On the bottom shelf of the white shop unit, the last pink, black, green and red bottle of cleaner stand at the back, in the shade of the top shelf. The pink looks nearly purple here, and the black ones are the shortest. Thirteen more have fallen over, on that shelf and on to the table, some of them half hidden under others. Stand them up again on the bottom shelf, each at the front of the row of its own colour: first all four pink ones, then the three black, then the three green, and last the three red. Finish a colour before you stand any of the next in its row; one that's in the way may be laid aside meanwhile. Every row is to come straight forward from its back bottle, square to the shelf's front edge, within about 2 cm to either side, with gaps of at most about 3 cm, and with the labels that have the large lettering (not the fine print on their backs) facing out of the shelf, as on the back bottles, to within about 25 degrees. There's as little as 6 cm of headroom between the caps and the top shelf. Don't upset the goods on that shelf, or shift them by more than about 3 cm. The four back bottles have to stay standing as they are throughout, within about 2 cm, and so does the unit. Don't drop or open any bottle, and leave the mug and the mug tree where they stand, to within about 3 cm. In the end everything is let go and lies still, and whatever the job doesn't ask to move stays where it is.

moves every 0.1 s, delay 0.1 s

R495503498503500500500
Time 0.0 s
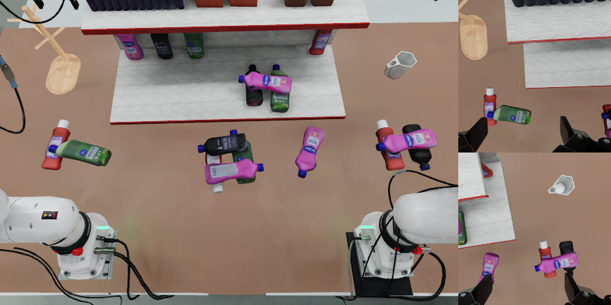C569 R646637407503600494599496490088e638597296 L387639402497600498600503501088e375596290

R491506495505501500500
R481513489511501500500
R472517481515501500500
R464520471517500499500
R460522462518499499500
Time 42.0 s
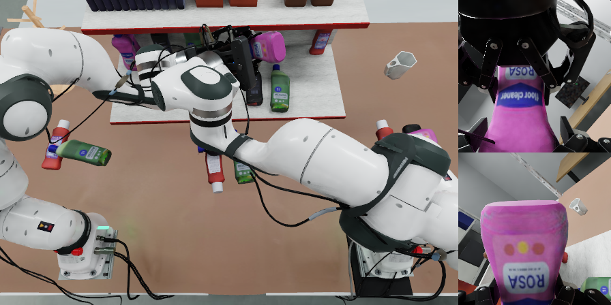C569 R523656390570530565524575439063e573624276 L519661392595468499525576439088e392611318

R501501502e495506492 L501498501500499499460e495502505
R502500502e495506491 L500497499500500499460e494501504
L500496498500500500460
R500501499501501501525 L499497497501501500460
R501504499500501502525 L500500497501501501460
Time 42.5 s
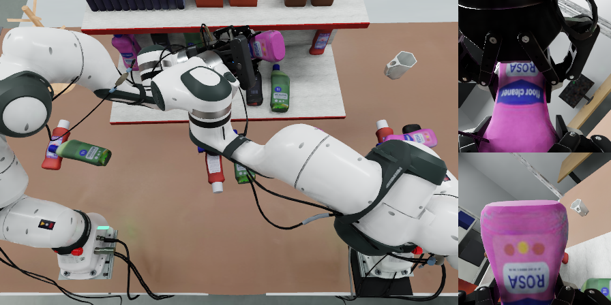C569 R523656390570530565525575439063e571626274 L519660394594466501528575440079e391612320

R500504499500501502525 L499501497
R500505498499501502517e495506492 L499499497
R498506497500500502500e494508489 L499495496
R495503497 L499493497e493499502
R495502497 L498493498e492500502
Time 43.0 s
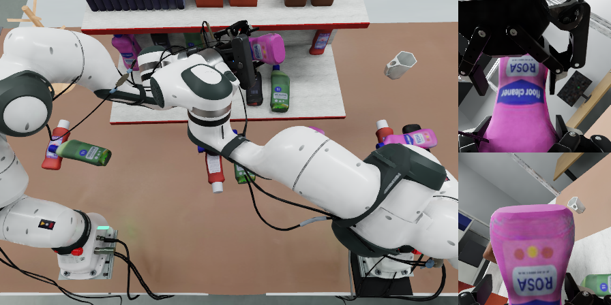C569 R523655390569532565521576439088e570626273 L520662393595467500526576440079e390613320

R494502497500498499500 L498494500
R494502498 L498498501
R494501498500498501500e495508491
R496501498e495507492 L501503499
L502502498
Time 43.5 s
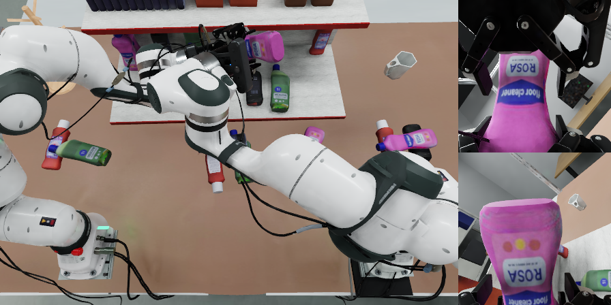C569 R520655388568532566521578441088e569628270 L519660393594467500527576440079e389613321

R500502500 L501502499
R502505502498500497500
R503505503498500498500
R503504503
R502503503
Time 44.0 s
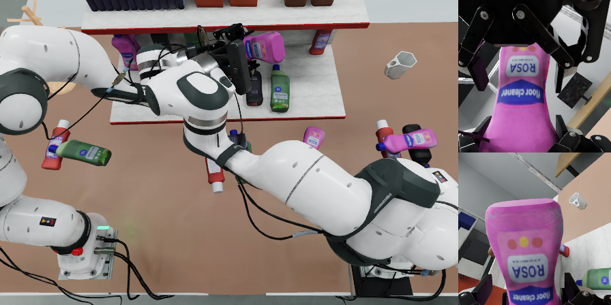C569 R520655387568531567521578442088e568630268 L519660393594467500526575440079e389613321

R502503503
R502502502
R501502502
hold
hold
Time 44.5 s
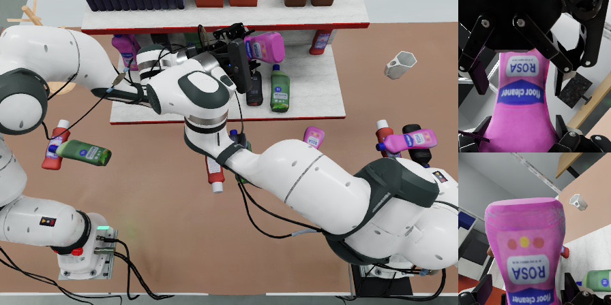C569 R520655388568531566522578441088e568630268 L519660393594467500526575440079e389613321

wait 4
R493499491
R486496483
R477491474 L495502502499498496490
R471485467 L490505504499496493490
R477477470494499498500e492512500 L479510508498492488490
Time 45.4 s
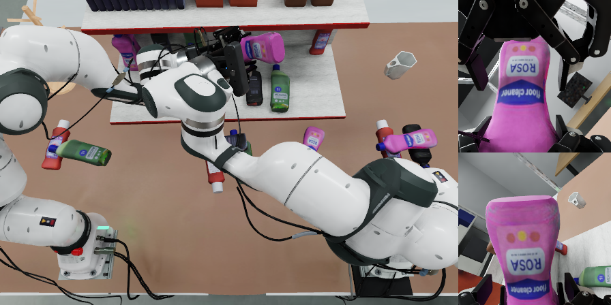C569 R517655385567533567522577440088e568630268 L519661393594467500527576440079e388613321

R485472476489497497500e497504503 L471513513497488482490
R497467486483495496500 L464517518496484482490e486519524
R507464492479494496500 L462520521496483483490e485520524
R515464496476492497500 L461520523497482488490
R521465498473492498500 L461518523497483491490
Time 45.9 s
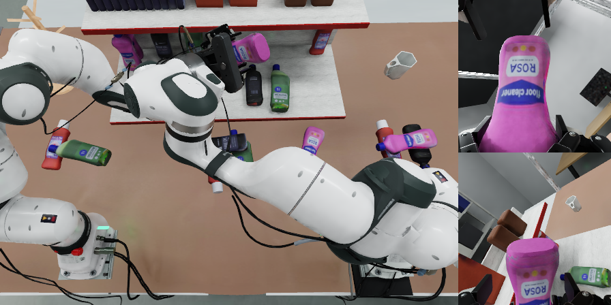C569 R512647378564540565530565430088e568630269 L509668397587453514546569444079e385617327

R525468498472491499500 L463518522498484497490
R526471497472490500500 L464518520499485501490
R525475496472489500500 L464518519501485506490
R525478495472489500500 L464519519502486509490
R526481494472488499500 L463521519503487514490
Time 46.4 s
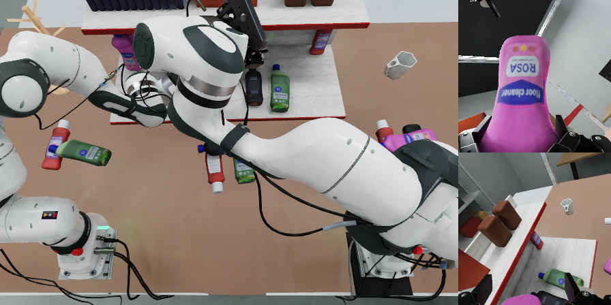C569 R521634379558558557544536418088e577619274 L494678407583454531556570455079e380619330

R526482495473488499500 L464521518504488518490
R526483495473487500500 L463519517505489521490
R527484495474487500500 L463517514506490524490
R528486494474486500500 L464515512507491525490
R529488494474486501500 L464515509508492526490
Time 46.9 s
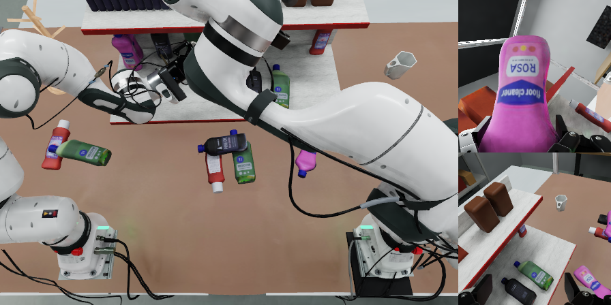C569 R531629380552573545559507419088e585612280 L482690417587473541542584466079e378616327

R529491493474485501500 L465514507509494527490
R530492493475485501500 L466515506509495527490
R530496492475484501500 L466514506509496527490
R530499491475484502500 L467513506509496527490
R529504490476484502500 L468512505509496527490
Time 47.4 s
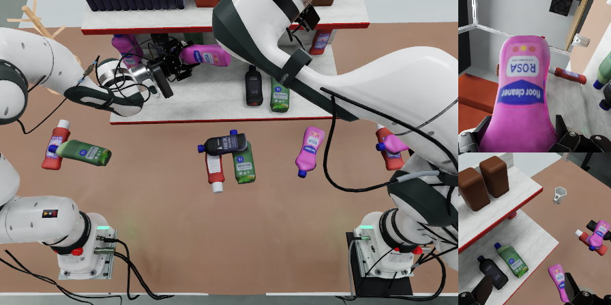C569 R542627381546584531574484434088e593607284 L469699422589498546513597478079e377610320

R529508490476484503500 L469512505508496526490
R529513489476483503500 L470511504508497526490
R528515488475483503500 L470510504508498526490
R527518487475482504500 L470509505509498527490
R525519487476482504500 L469508507509497527490
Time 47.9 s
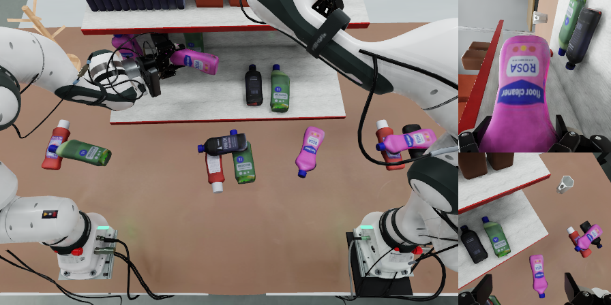C569 R551630381540590517585471456088e599604288 L458706426584521550484598487079e377607315

R524520487476482504500 L469507508509497527490
R523521486477482505500 L469507508508498526490
R522522486477482505500 L468506508508498526490
R520522485477481506500 L466506509508498526490
R519522484478481506500 L465505508508497526490
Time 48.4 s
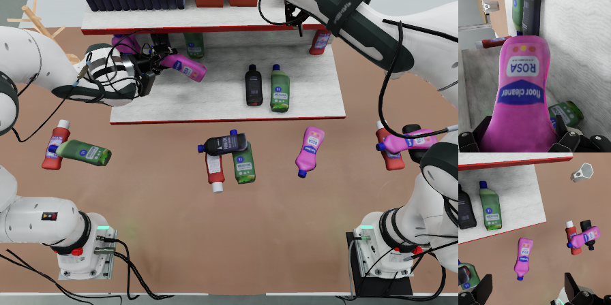C569 R559639380534594499593466489088e605602291 L445715429570545556449586495079e379605312

R518522484478481507500 L464505507508497527490
R518522484478481507500 L463504506507497527490
R517523484478481508500 L462503505507497526490
R517523485479481508500 L460501504507496526490
R516523485480481509500 L458501503508496526490
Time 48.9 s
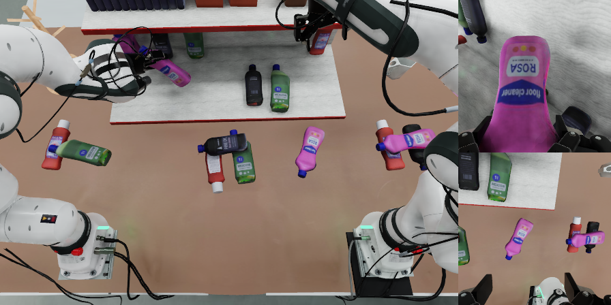C569 R565647379530594485594473518088e607601293 L432721430552560561424565500079e381605312

R514523484480481509500 L456500500507496526490
R513523484480481509500 L455499498507496525490
R513523484480481510500 L454497495506496525490
R513524486481481510500e508500509 L454494493505496524490
R512525487482481510500e506501510 L454490490505496523490
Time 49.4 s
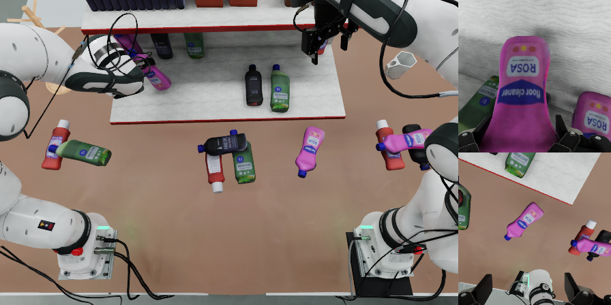C569 R569657376525592470588491547088e608602296 L415725429528568567407537501079e384605311

R511526487482481511500 L456487487504497522490
R510525487482481512500 L458483485504497519490
R510525488482481512500 L461481482503497517490
R510526489483481512500 L466485490503498515490
R509528489484481512500 L468489501502498515490
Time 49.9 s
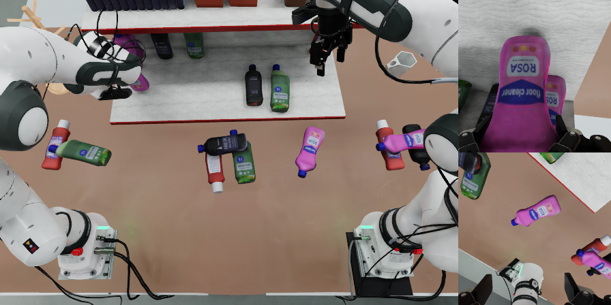C569 R573667374520588457573516567088e609602299 L398723427507570572401512498079e392605307

R508529489484481513500 L476497520502498511490e532515506
R508529489485481513500 L482503535501498508490e528522521
R507529490486481514500 L489503533501498505490
R507529491486482515500 L494501526501498503490
R506529491487482516500 L497498517501498502490
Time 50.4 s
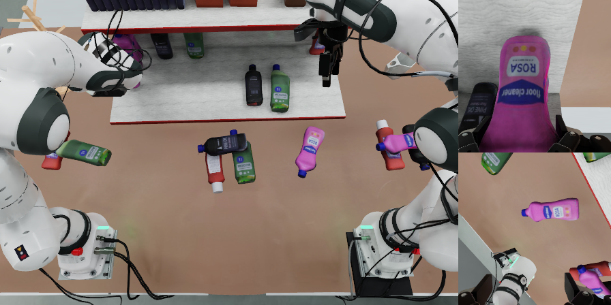C569 R577678371518583447549540578088e608604303 L392724431500569572400502498079e400607307

R506530492488482517500 L497494510e514507501
R505531492489482518500 L497490508e512504497
R505531491490483519500 L497489506
R505531491491483519500 L499491504
R505531491491483519500 L499494503
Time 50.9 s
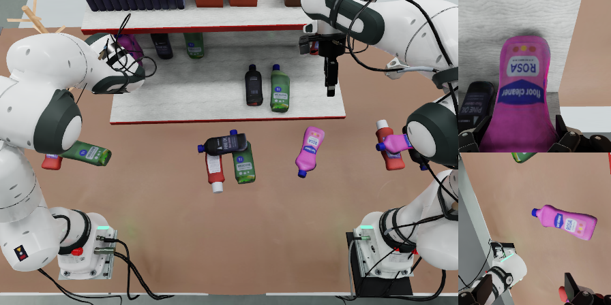C569 R579690370513578439518558579088e607606306 L391724434499569572400501497079e404610309

R504531490493483520500 L499497502
R503532490494483520500e508500506 L498500501e510504498
R503532490495483521500 L498501500e511504498
R503531489496483521500 L499503499
R503530489497483522500 L501505498
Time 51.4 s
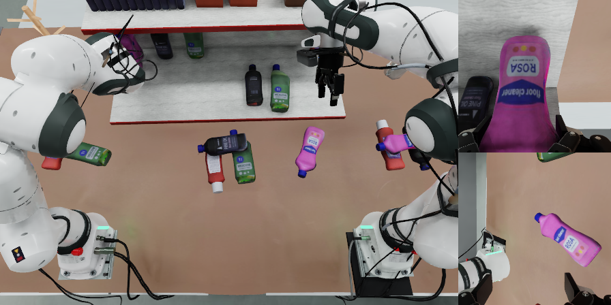C569 R581704368508576436480564574088e607607308 L391721435497568573400500496079e406610307

R503529488499483522500 L501504498
R502529487500483522500 L499502498
R502528486502484522500 L498499498
R501526485503484522500 L498498498
R501524484505484522500 L499498498
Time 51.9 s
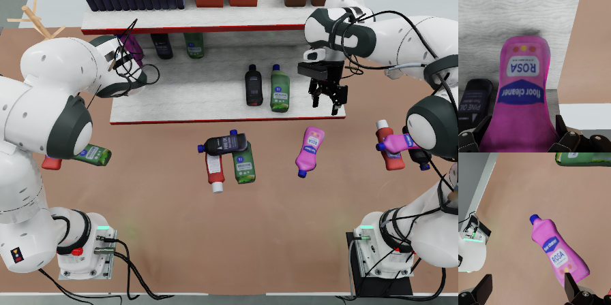C569 R583716367502578438451555567088e608607309 L391723435497568573400499497079e408611307

R500522483507484522500 L501498498e501499497
R499521482508484522500 L502498498e502499496
R499519481509483522500 L502498498
R499518481511483521500 L502499498
R498518481512483519500 L502500499
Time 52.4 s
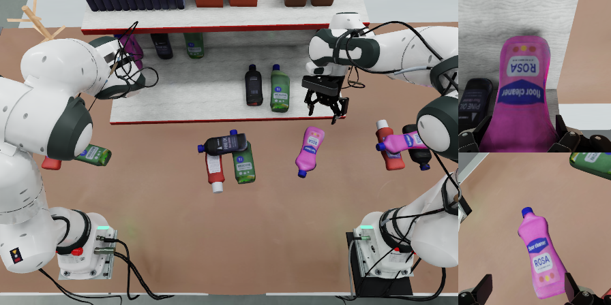C569 R584729366495584446425533558088e611605307 L391723435498568573400500497079e409611307

R497517481513483518500
R496517480514483517500
R496515480514484516500
R496508482511488513500
R495505481506493509500
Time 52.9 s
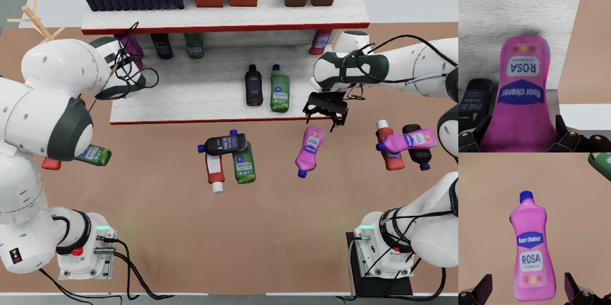C569 R584739364489591459410509543088e616602303 L391723434498568573400500497079e409611307

R494502483503496506500
R493503485501498504500
R493503486501498503500
R493504487501498503500
R493504488500499503500
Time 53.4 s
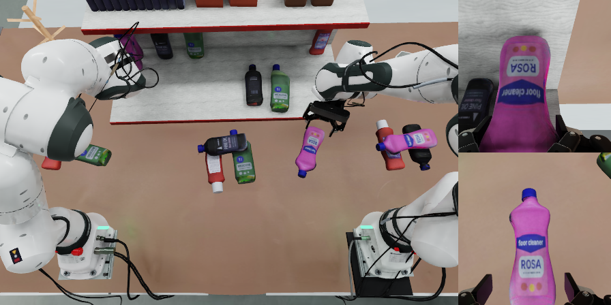C569 R584743361487592463408502539088e618600301 L391723434498568573400500497079e409611307

R493505488
R494504489
R495503491
R496502492
R496501493e506498499
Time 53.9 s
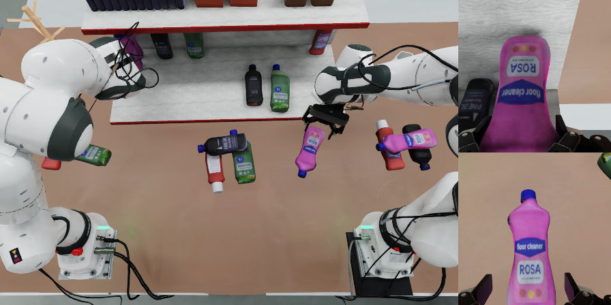C569 R583744359485592463408501539088e618600301 L391723434498568573400500497079e409611307

R496501493
R497500494
R499499495
R500498496
R500498496
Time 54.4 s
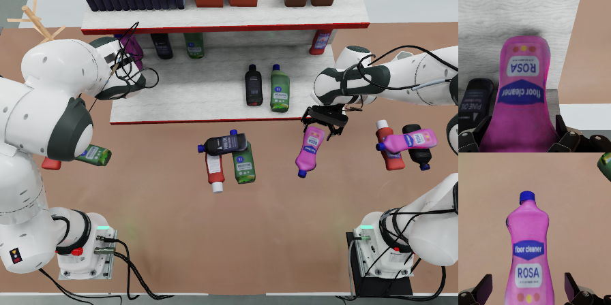C569 R582745358485592463408500539088e618601301 L391723434498568573400500497079e409611307

R500497497
R500497498
R500497499
R501497499
R501497499
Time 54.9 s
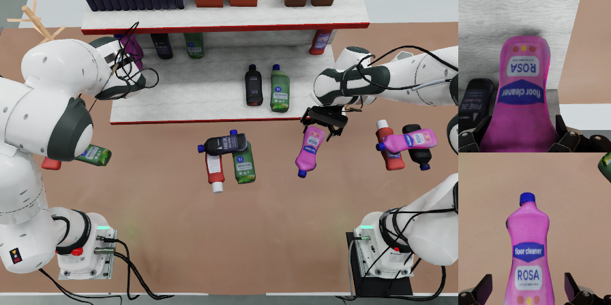C569 R582745358485591462408500538088e618600301 L391723434498568573400500497079e409611307

R501498499
hold
hold
hold
hold
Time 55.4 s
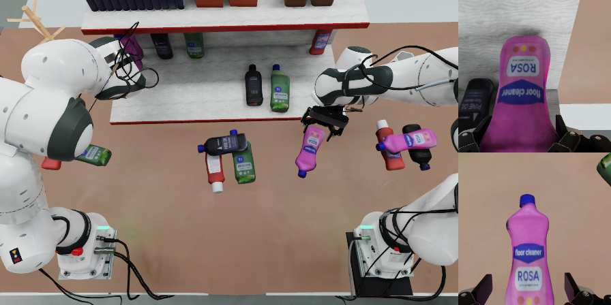C569 R582744357484591463408499538088e619600301 L391723434498568573400500497079e409611307

hold
hold
hold
R499505499 L499501506
R497510497 L498503513
R496518494 L498505518
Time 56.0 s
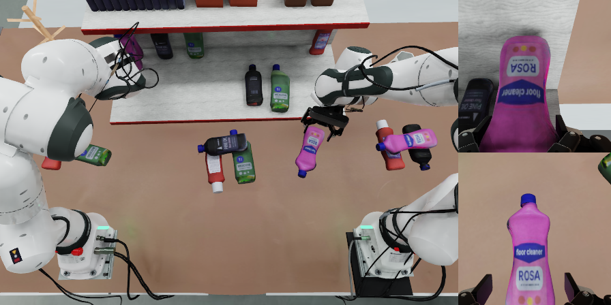C569 R582744357484592463408500538088e619600301 L391723435498568573400500497079e409611307

R494525491 L497507523
R493530490500500500500 L497507525
R492533491 L496508525
R492533492 L498511522
R492531494 L499513518
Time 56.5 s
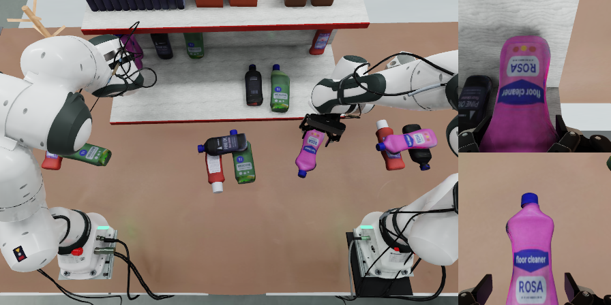C569 R581750353486592464408501538088e617601302 L390723439499568573400501498079e407612310

R494525497e488511517 L500513514
R494522498e491510516 L500512512
R494519498499500503500 L498511512
R496517499499500503500 L498510511
R496517498 L499509511
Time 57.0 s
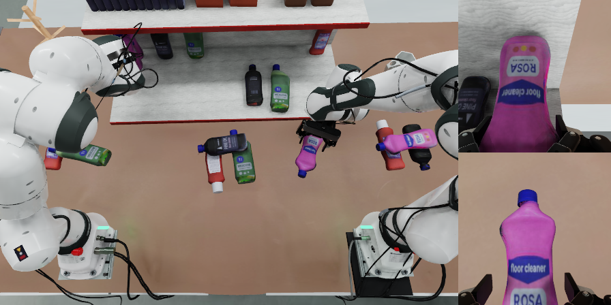C569 R580756351486592464408501538088e615603305 L391726441499569573400501498079e409615312

R495517498 L501509510
R495516498 L501508510
R496515498 L500508507
R498515498 L499508504
R498513499e498507513 L499507504
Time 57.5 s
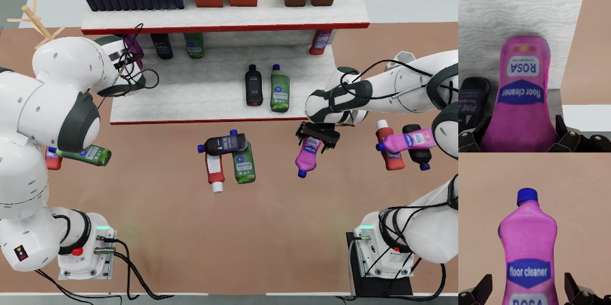C569 R580758350486592464407501538088e614603306 L391726441499569573400501498079e409615312

R498512500e498506512 L499507504
R498511500 L499507504
R499510501 L499507504
R499510500 L499507504
R498510500 L499507504
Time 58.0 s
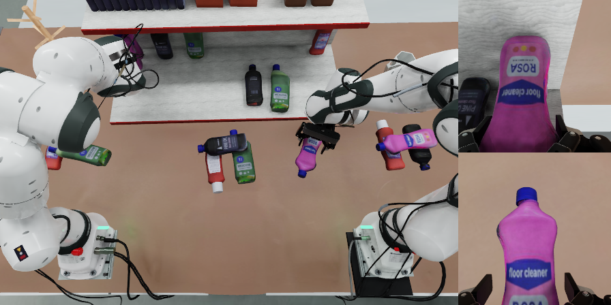C569 R580759350485592464408500539088e615604307 L391726441499569573400501498079e410616313

R498509500 L499506504
R497507501 L499504504
R497504502 L499501505
R496501504 L499500503
R497499504 L498500502
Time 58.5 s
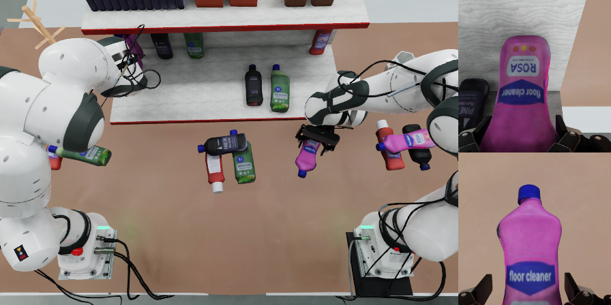C569 R580762349485592463407500537088e613605308 L391728442498568573400501497079e411617313

R498498502
R499498500 L498500499
R500498499 L498500499
R500498498 L498500499
R500498498 L498500499
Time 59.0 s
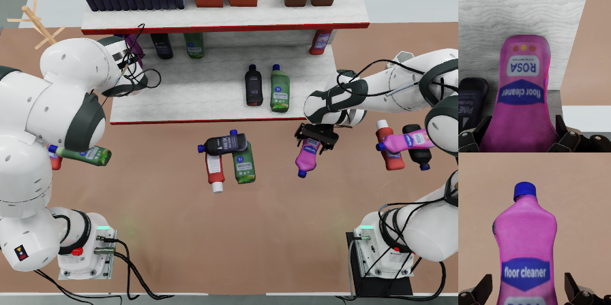C569 R579762351484592464407499538088e613605309 L391728443498568573400501497079e411617314

R500498498
R500498498
R500498498 L501500498
R500498499 L501500498
L501500498
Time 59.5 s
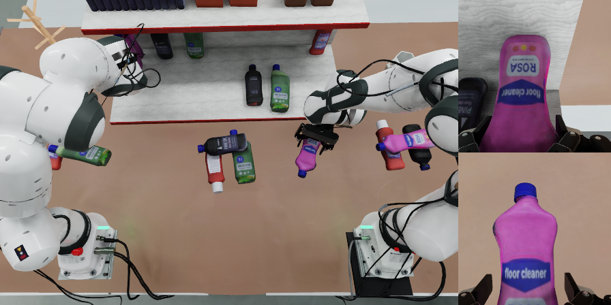C569 R579762350484592463407499538088e613605309 L390728443498568573400500497079e411617314

L501500498
L501500498
R500499500 L501500498499500499514
L501500498499500499510
L501500498499500499510
L501499498499501499506
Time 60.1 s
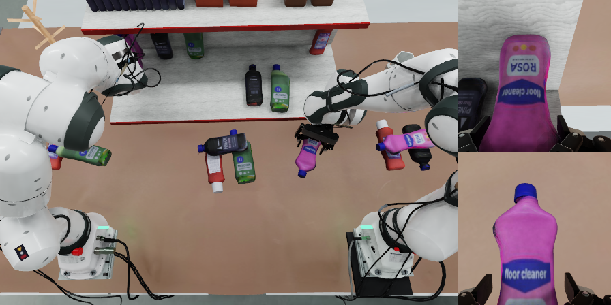C569 R579762350484592463407499538088e613605309 L390728443497568573400500496088e410617314

L502501493499500499500
R500500499 L503502489498500498500
Re507499503 L503504485498499497500
Re508499503 L504507481497499497500
R501500500500501500460 L502500475497499497500
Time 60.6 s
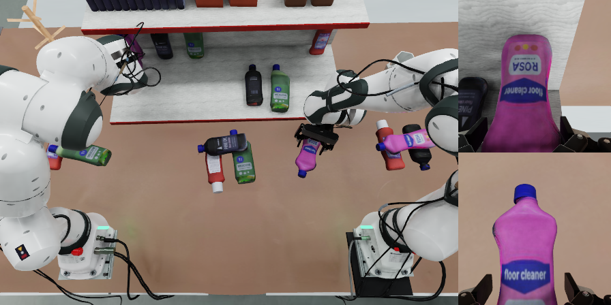C569 R578762350483591462407499538088e614605309 L391728442498569572400501496088e409616313

R504501502501500499460 L501491470498499497500
R504501502501500498460 L502480464499504495500
R502501500502499498460 L504471459500509492500
R501493499501499498460 L503466455502516490500
R501486499501499498460 L503463454504521488500
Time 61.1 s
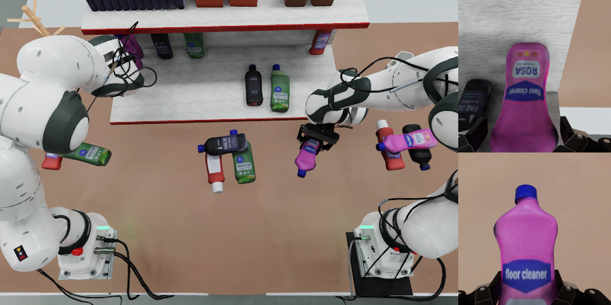C569 R579762350483591462408498538064e616605310 L390722434502570572400503500088e401609307

R501473499501500498460 L505462453506525488500
R500459499e523481472 L509463452508526488500
R495448501505506496490e527476459 L515463453510526490500
R492442504509512493490 L518463454512526491500
R487443508512517491490 L521463457514525494500
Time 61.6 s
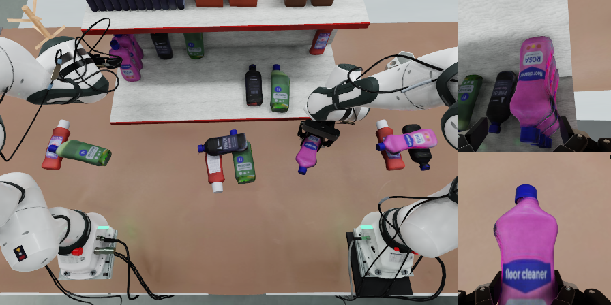C569 R579754353486593465408501540063e618602305 L389709424524563574404508525088e378597293

R483447508514520490490 L521463459515524496500
R479454511516521492490 L523463461517523498500
R476460514517521493490 L525463462518523500500
R474465516518521495490 L528463463518522502500
R474467517518522496490 L530464464519521504500e460510455
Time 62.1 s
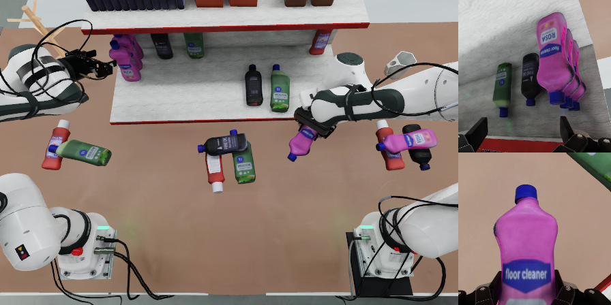C569 R573738359491599486422502562063e625596292 L393695413544549575414498551088e355596277

R473468518518522498490 L533466465519520505500e469510458
R473468519518522499490 L534468466519519507500
R473468519519521500490 L535472468518518509500
R473468519519521502490 L536474470518518510500
R473469519519521503490 L537477472518518510500
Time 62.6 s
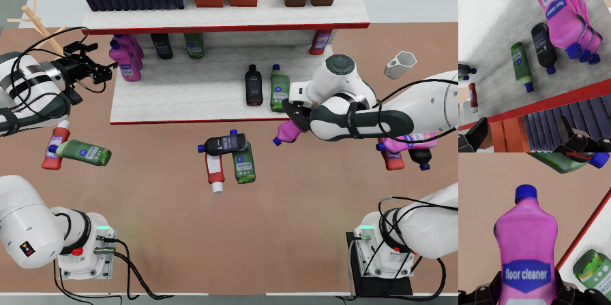C569 R563728367496599513444487582063e626595285 L404679404556536575431471566088e345598263

R474469520519521505490 L538479474518517511500
R475469521520521506490 L539481476517516511500
R475469523520520506490 L541483477517516512500
R474469524520520507490 L542485479516516513500
R473468525520519508490 L542487481516515513500
